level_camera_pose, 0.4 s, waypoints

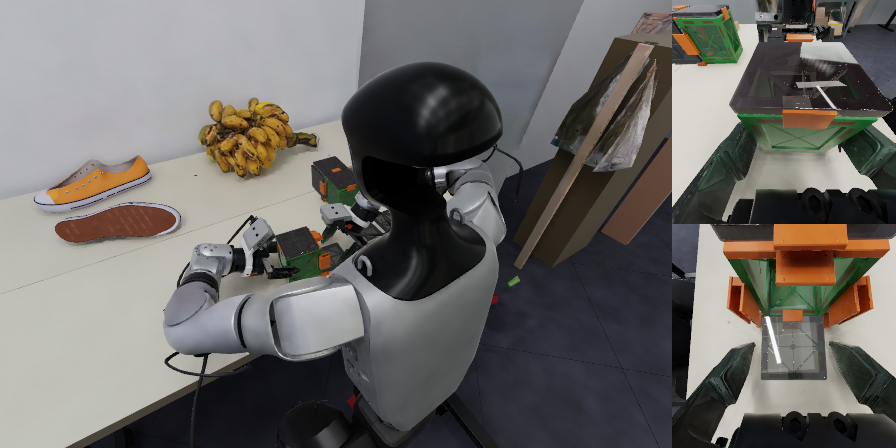R -7 548 529, -56 78 -28, -44 1 90, 81. L -100 528 487, 81 42 42, 46 0 -89, 73. Camera 572, 0 66 75, 100 0 0
R498637382444578472456501590081 L475632372581542542546500411073

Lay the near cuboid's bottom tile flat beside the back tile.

R499640384445579472456501590080 L475632372581542542546500411060
